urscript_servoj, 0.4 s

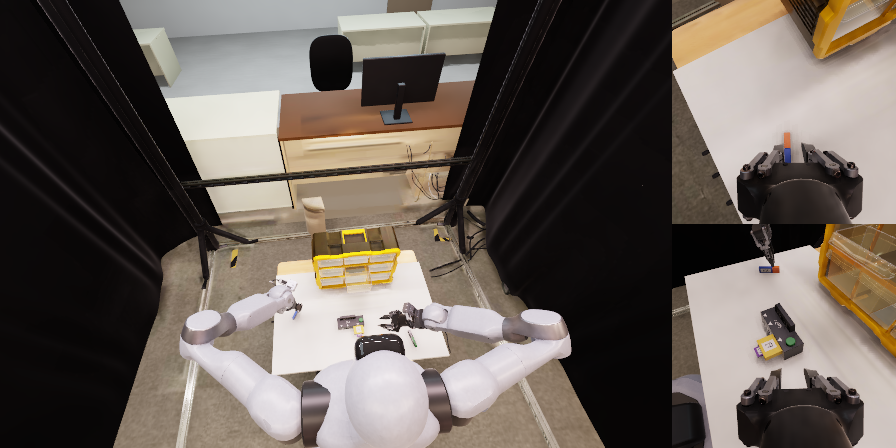R joints 16 22 -93 112 56 -9 -12, 365 -133 94, 28 61 -74, 91 -42 0, 33. L joints -22 -38 92 -91 -102 37 -16, 491 253 42, 22 -13 -97, -46 -89 1, 25. Camera -80 74 1383, 63 -3 -78, -9 -100 -3
servoj([0.2792, 0.3800, -1.6172, 1.9525, 0.9788, -0.1577, -0.2140]) # right
rq_move(162) # right
servoj([-0.3908, -0.6561, 1.6012, -1.5899, -1.7812, 0.6375, -0.2795]) # left
rq_move(183) # left

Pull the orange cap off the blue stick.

servoj([0.2787, 0.3809, -1.6172, 1.9540, 0.9792, -0.1581, -0.2131]) # right
rq_move(163) # right
servoj([-0.4222, -0.6663, 1.6437, -1.5809, -1.7974, 0.6207, -0.2800]) # left
rq_move(182) # left
